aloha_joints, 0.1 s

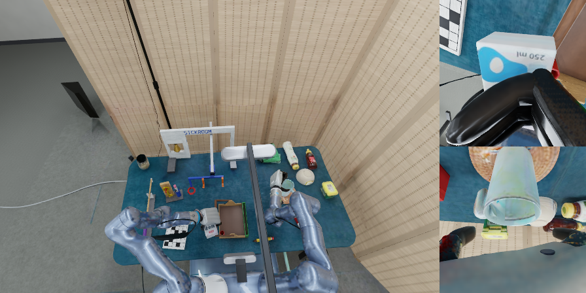R joints 78 -88 -3 -86 9 82 -93, 507 -318 149, 10 -67 -74, 99 16 -1, 88, tips -10 75 135, -22 149 146, -25 79 89, -39 79 74, -58 82 68. L joints -65 -53 0 -107 122 27 -15, 284 132 139, -31 10 -94, 27 -94 -19, 64, tips 6 85 132, 23 139 146, 24 77 86, 39 75 74, 56 75 66. Camera -57 62 1249, 62 -1 -79, -5 -100 -3
[-1.131, -0.916, 0.000, -1.872, 2.135, 0.479, -0.268, 0.63, 0.006, 0.085, 0.132, 0.023, 0.139, 0.146, 0.024, 0.077, 0.086, 0.039, 0.075, 0.074, 0.056, 0.075, 0.066, 1.358, -1.540, -0.051, -1.505, 0.153, 1.431, -1.616, 0.86, -0.010, 0.075, 0.135, -0.022, 0.149, 0.146, -0.025, 0.079, 0.089, -0.039, 0.079, 0.074, -0.058, 0.082, 0.068]

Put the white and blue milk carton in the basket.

[-1.295, -0.965, 0.056, -1.784, 2.210, 0.524, -0.392, 0.48, 0.006, 0.084, 0.132, 0.023, 0.139, 0.146, 0.024, 0.077, 0.086, 0.039, 0.075, 0.074, 0.056, 0.075, 0.066, 1.358, -1.540, -0.051, -1.505, 0.153, 1.431, -1.616, 0.92, -0.010, 0.075, 0.135, -0.022, 0.148, 0.146, -0.025, 0.079, 0.089, -0.039, 0.079, 0.074, -0.058, 0.082, 0.068]
